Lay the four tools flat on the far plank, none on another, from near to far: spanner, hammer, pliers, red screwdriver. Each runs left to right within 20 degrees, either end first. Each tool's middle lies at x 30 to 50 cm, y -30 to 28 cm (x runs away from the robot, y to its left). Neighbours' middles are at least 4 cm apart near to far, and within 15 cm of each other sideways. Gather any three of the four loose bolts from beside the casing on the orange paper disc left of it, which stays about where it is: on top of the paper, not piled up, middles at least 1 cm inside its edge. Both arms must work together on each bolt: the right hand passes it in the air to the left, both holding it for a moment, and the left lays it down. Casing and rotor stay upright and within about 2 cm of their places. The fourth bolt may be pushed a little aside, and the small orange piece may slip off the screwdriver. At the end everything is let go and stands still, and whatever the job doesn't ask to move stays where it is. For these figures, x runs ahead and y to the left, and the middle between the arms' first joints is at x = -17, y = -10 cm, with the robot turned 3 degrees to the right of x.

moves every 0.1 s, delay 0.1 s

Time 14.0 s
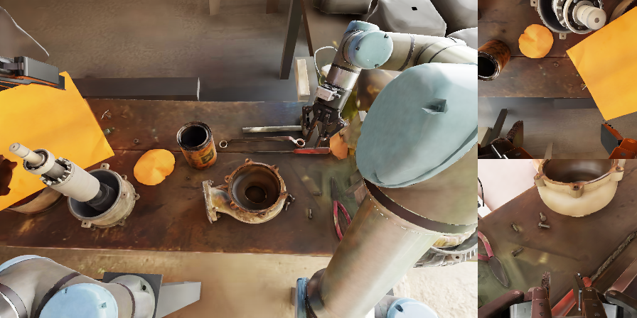C565 R558670334476573437418519553029 L415587329499588548400497503087

R525511431487459511500
R525515442488462510500
R524516452488465509500
R519515468491471507500
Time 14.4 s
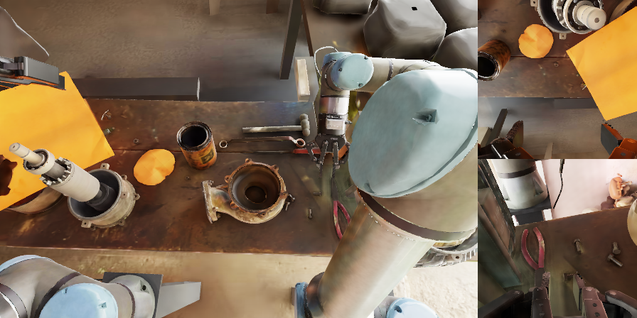C565 R566674314500562422401513511029 L415587329499588548400497503087

R516514476492476507500
R511512486496487504500
R509509490498494502500
R504505495
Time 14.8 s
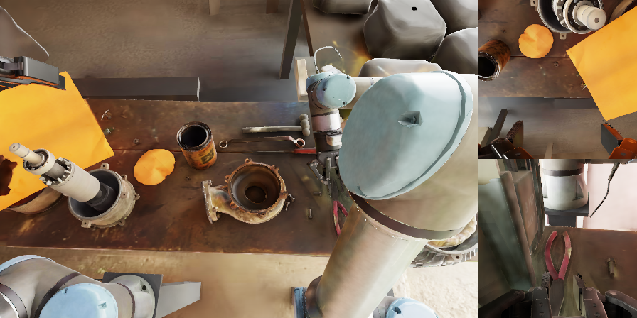C565 R572679305517556419402506484029 L415587329499588548400497503087

R502502498
hold
hold
R501505498
R502511496
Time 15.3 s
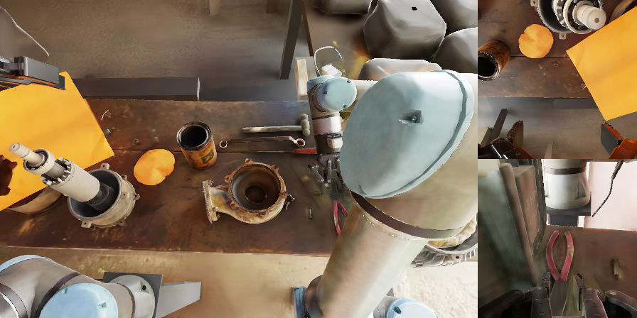C565 R573680305517556419402506483029 L415587329499588548400497503087

R503514495
R503513496
R502507497
R501503498
